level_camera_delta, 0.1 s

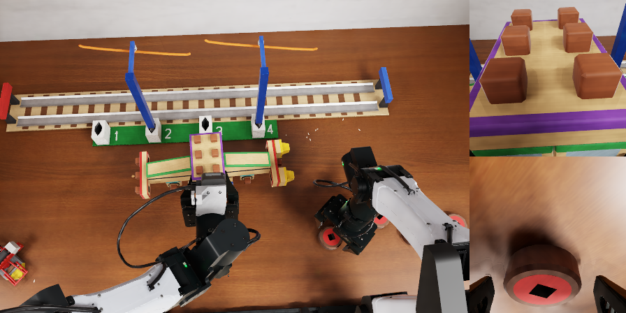R 219 872 162, -18 97 -19, 71 0 -70, 70. L -53 744 252, -7 26 96, 100 2 7, 64. Camera 899, 0 93 37, 100 0 0

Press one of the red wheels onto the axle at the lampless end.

R498507499500500500501 L500500500500500500459
